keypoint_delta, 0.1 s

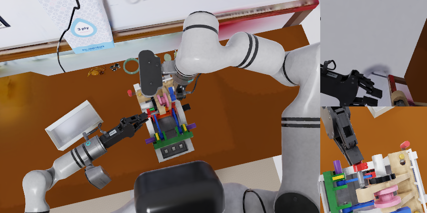R 47 679 234, -5 99 9, -11 -9 99, 24. L -49 711 151, 83 7 55, 8 97 -24, 14. Camera 975, 0 97 25, 100 0 0

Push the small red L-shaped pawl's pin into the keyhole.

R500500500500500496499499504 L504500502498486505500513498
